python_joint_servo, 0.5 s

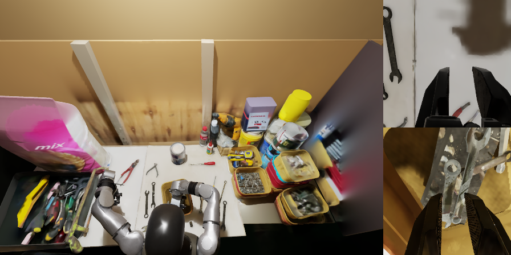R joints -100 -24 103 13 3 -12 60, 251 4 62, -2 0 -100, 11 99 0, 20. L joints -115 73 -133 38 85 -83 35, 206 336 132, -18 -4 -98, -18 98 -1, 21. Camera -50 -61 1051, 66 0 -75, 3 -100 2
right.servo_j([-1.747, -0.424, 1.803, 0.226, 0.049, -0.216, 1.040])
right.gripper.move(0.020)
left.servo_j([-2.000, 1.281, -2.326, 0.665, 1.475, -1.448, 0.607])
left.gripper.move(0.021)

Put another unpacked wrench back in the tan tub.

right.servo_j([-1.821, -0.506, 1.766, 0.167, 0.112, -0.258, 1.110])
right.gripper.move(0.021)
